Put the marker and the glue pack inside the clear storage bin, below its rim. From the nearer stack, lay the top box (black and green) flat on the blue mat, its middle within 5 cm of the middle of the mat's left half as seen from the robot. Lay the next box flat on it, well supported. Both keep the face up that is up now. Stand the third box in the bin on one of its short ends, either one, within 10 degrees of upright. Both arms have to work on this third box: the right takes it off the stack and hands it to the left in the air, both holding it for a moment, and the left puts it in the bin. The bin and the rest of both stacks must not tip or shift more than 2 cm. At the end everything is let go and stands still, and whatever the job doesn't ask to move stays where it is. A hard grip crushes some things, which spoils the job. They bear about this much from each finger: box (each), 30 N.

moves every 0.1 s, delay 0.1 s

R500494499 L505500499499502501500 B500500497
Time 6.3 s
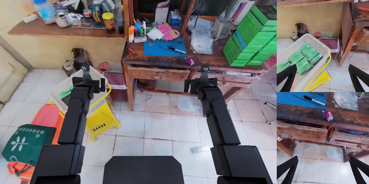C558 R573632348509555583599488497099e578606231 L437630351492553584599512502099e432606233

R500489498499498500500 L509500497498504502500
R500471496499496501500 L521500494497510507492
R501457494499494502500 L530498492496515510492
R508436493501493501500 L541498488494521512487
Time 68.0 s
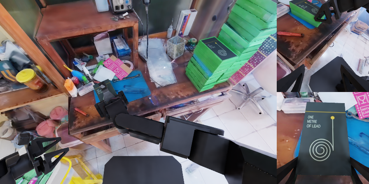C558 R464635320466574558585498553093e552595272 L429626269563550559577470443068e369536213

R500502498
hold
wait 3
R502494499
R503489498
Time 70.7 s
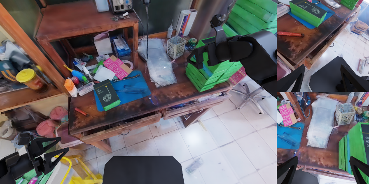C558 R560583343471573562591501542099e629561261 L429626269563550559577470443068e369536213

R545495514500508499500
R539495512501507498500
R527498507499505498500
R521499505499504498500
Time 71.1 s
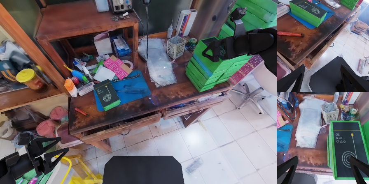C558 R574581348476573564594501534099e634556257 L429626269563550559577470443068e369536213

R512498503
R510497502
R508497501
R508497501
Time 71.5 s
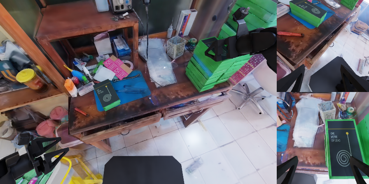C558 R576582348477574563594501533099e634556256 L429626269563550559577470443068e369536213

R508496502
R506498501
R503500501
hold
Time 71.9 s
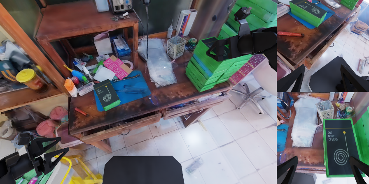C558 R578582348479574563595500532099e635555256 L429626269563550559577470443068e369536213

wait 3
R499499505
R497500509499500500500
R490500522497501499500
R483502531495501499500
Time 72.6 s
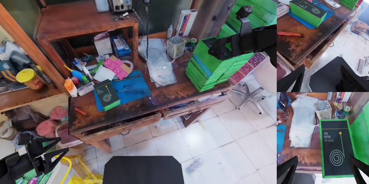C558 R580581350481576563595499530099e634555259 L429626269563550559577470443068e369536213

R472504544493501500500
R473505551491503498500
R475504553492503498500
R476505549493502498500
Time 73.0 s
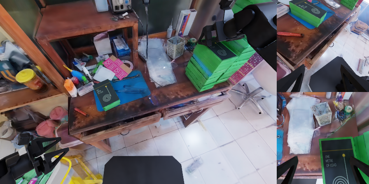C558 R573582367485582555596500527099e623555275 L429626269563550559577470443068e369536213

R483509539493503498500
R484510533493503498500
R487515524495501498500
R488519517496500498500
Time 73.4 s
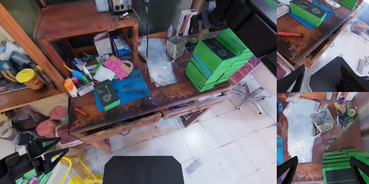C558 R567583381488587548597501523099e611552289 L429626269563550559577470443068e369536213

R492525507497500498500
R493525502
R492520499
R491518497
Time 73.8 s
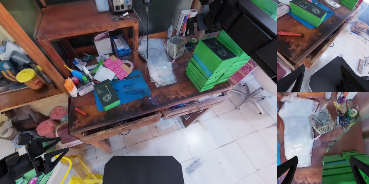C558 R567589385489587547598500522099e607552292 L429626269563550559577470443068e369536213

R491514492
R491509489
R495505482
R497500476
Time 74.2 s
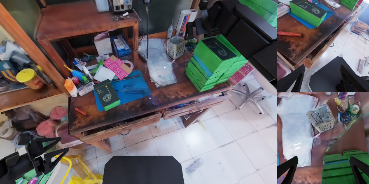C558 R567593383489588546598500522099e608554291 L429626269563550559577470443068e369536213

R503498473
R504499473
R500499475e518500484
R499499476e516498485
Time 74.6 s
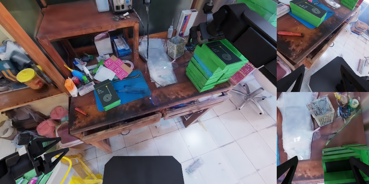C558 R570592375490588546598500521099e614555285 L429626269563550559577470443068e369536213

R498501481500497499500
R494503485
R490499493
R491495498
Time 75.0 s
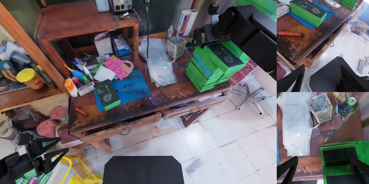C558 R572590370490588547598499522099e618554282 L429626269563550559577470443068e369536213

R490485505
R489477508
R491475503503498501500e503484506
R493483493504498502500e509487497
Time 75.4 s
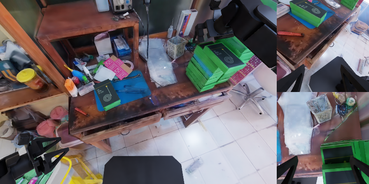C558 R571585371490588546598500521099e619552282 L429626269563550559577470443068e369536213

R502497470504497499500
R509500457506497500500
R511506439506496501500
R511503430507496502500
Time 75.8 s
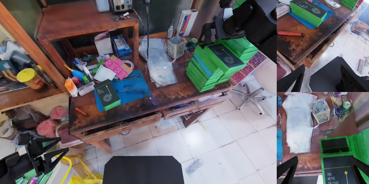C558 R576582361489584553598499521099e627549273 L429626269563550559577470443068e369536213

R511499430509495502500
R511499434508495502500
R514506446506497501500
R519510457504498500500
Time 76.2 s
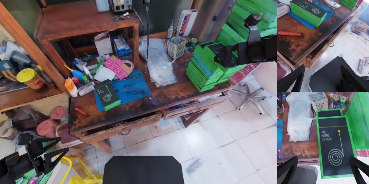C558 R585583338486577562597500522099e641546250 L429626269563550559577470443068e369536213

R518513470502499501500
R518512479501500500500e508485475
R509509487e504494485
R505508491
